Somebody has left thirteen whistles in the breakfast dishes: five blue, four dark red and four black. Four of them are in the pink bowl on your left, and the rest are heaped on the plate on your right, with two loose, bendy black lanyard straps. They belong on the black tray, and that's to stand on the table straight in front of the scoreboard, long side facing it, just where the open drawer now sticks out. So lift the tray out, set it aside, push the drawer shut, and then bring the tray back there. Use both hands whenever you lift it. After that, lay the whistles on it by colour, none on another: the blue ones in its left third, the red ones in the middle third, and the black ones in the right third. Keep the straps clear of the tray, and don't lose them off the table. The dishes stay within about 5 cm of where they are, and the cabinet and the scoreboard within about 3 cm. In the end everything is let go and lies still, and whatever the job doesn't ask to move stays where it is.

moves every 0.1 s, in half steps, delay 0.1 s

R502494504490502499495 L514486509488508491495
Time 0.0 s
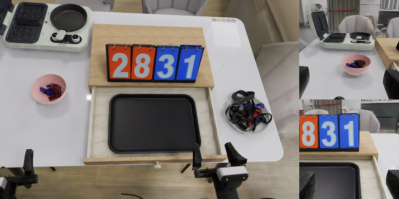C561 R565670307489508599599501511084 L420665296493507600600503507084

R505490510478504499495 L529472520479514485495
R507480518462506500490 L554446539461524474489
R509466527454506499492 L575412556454528465491
R508464534448506501488 L598408577446528463486
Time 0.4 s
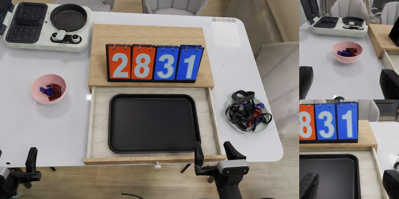C561 R565670309491523597600503509073 L425665300502526597600494499073

R508468540442506503491 L611420590438524465489
R505474548440504505487 L625444595437516475486
R505478552437500509490 L629460595437510483490
R501484556437496511486 L636482586442504491487
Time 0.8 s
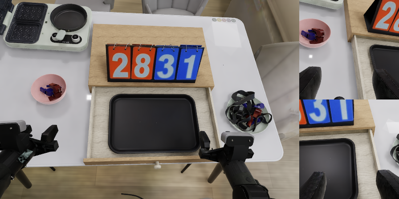C561 R567666316494555584600506504056 L443657314522559578596474493054

R495488558439492513490 L640496576446502495491
R495494556443490515488 L643512558454498499489
R499498554445490517492 L638518546460496506492
R498500542453490517491 L615514528469496508492
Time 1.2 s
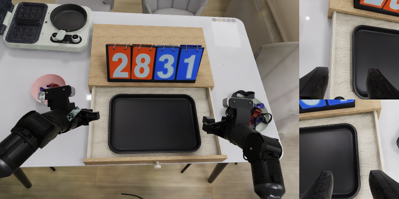C561 R568666327488579560599513502039 L467664328523582553596472502039

R494498530461490518494 L589506517478496507495
R490494507475492513500 L548484505490496503500
R486490491487494509500 L516464497
R485486481494494506500 L498452494
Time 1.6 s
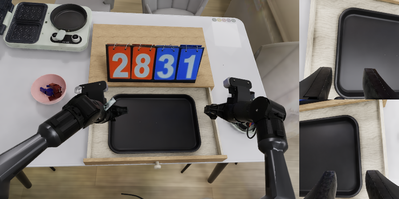C561 R569668335482588543598520501032 L482673332518590539597478507032

R485482481496494506500 L494446494508500498500
R485482481498496506500 L494448494508500498500
R487482479498496506500 L494448492508500498500
R489486481498496504500 L494454494506500498500
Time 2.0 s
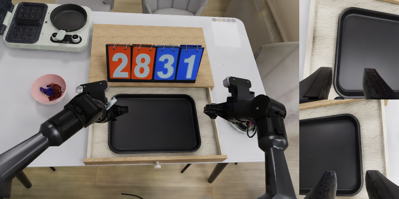C561 R569668335480589541598521501032 L482672332517590539597478508032

R493488488 L494466496
R494492494 L496484498
R496496498 L498496498
hold
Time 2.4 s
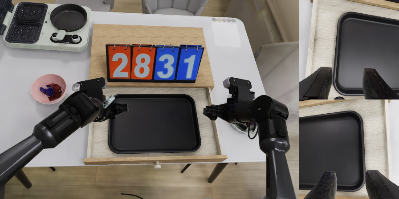C561 R568666333479589540597522502032 L482667331518589541597477508032

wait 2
R500526506 L500526506
R501554512 L501552510
R505590518496500500500 L501588516496500500500
R507616524494500498500 L501614522
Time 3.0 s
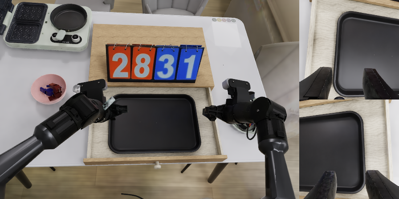C561 R567670334478589541597522503032 L482670331518589542597477506032

R508626529494500498500 L501626526494500502500
R506626528494498498500 L500626528494500502500
R505620526 L500616528
R505614522496498498500 L501608526496498500500
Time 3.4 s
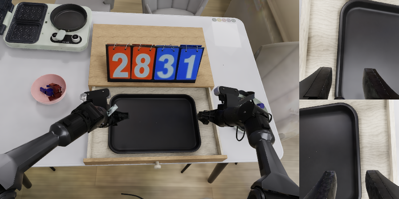C561 R569689338478590538597522502032 L483689335517591538597479506032

R501594518 L499588522
R497574512 L499570518
R493558510 L499554518
R492552508 L501548518
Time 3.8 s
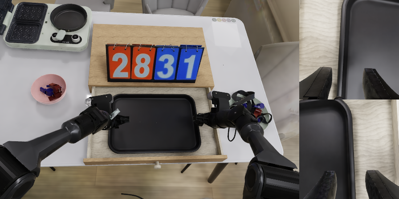C561 R569703342479590538597522502032 L483703338517591537598479506032

R490550505 L499548518
R488550505 L501546520
R490536497 L499530516
R494522492 L499512512
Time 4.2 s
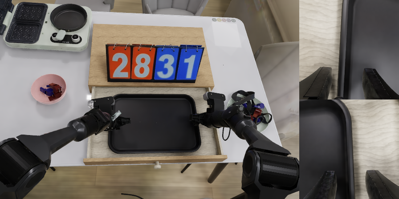C561 R568710346479590538597522502032 L484710340516592537598480506032

R497512488 L498504508
R497510486496496498500 L496504506
R497508486494496498500 L496504506
R495508486494496498468 L496504506500496498468
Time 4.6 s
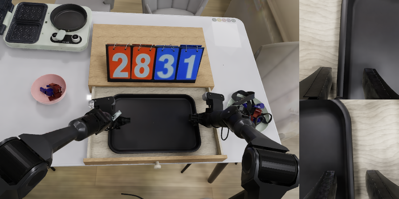C561 R567711346479590539598522502032 L484711340517591537598480506032

R497508486496498500468 L496504504498498498468
R497506488496498500483 L498504502498498498483
R499506490496500500486 L500502502498498498483
R499506490496498500486 L500502502500498500483
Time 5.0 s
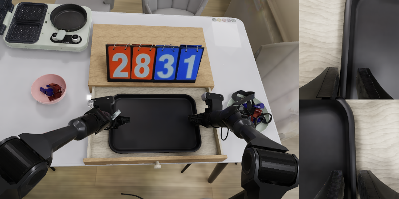C561 R567711346479590538598521503014 L484711341517591537598479506018

R499506490496498500486
R499506490
R498506492
R498504492
R500504494
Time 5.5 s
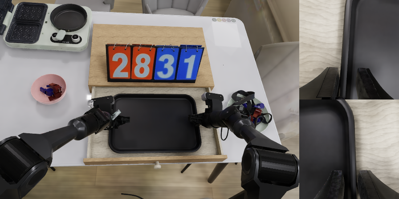C561 R567711346479590538598521502014 L484711341517591537598479506018

R500504494
R498504494
R498504494
R498504496
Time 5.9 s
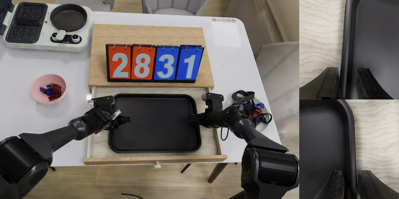C561 R567711346480590538598521502014 L484711341517591537598479506018

R498504496
R498504496
R498504496
R498504496
R500504496
R498502496
R498502496
R500502496
R500502496
R500478498 L498476500
R500454498 L498452500
R498426498 L498426500
R496400508 L494402502
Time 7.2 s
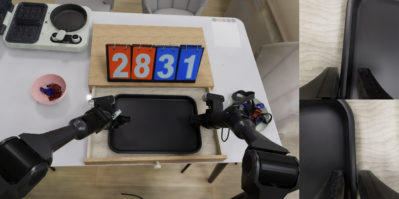C561 R568710343480592535598521500014 L484710340516592536598480507018

R467398510508496500490 L468404498
R440410505510496501490 L440420493504500496490
R398436492510496501490 L401448483506500496490
R371454485510494499490 L375470471506500496490
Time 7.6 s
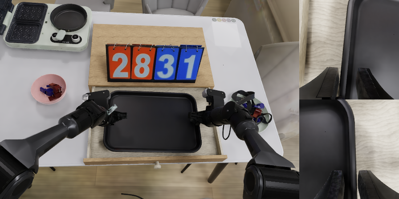C561 R562700341480592533598522499014 L478699338516593534598481507018

R355464478512496499490 L360482466506500496490
R351468478512496501490 L356488468508502496490
R349468480514496501490 L353488470510502497490
R349466482514496501490 L353488470510502497490
